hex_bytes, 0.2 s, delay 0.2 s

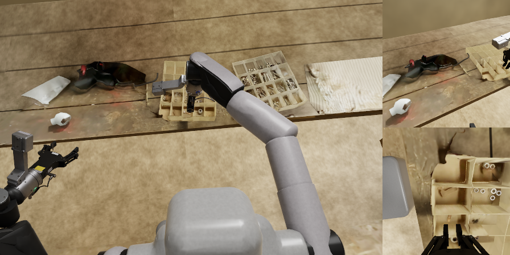R -24 1054 547, -10 99 1, 5 0 100, 12. L -414 897 326, 25 57 79, 96 -1 -29, 70. Camera 1101, -1 92 40, 100 2 0

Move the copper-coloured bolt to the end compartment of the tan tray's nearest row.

804800806800800800D7C800800800800800800000
